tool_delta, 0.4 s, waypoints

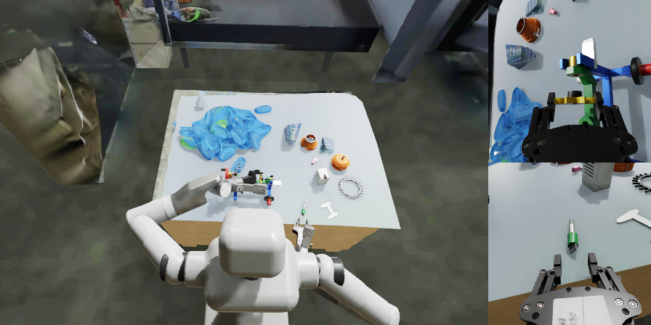R 292 1216 393, 21 26 94, 98 1 -22, 33. L 79 1080 558, 69 56 45, -5 66 -75, 49. Camera 1243, 1 86 51, 100 -1 0

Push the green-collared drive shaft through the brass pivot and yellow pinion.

R498500509500500500499 L500502502500500500497
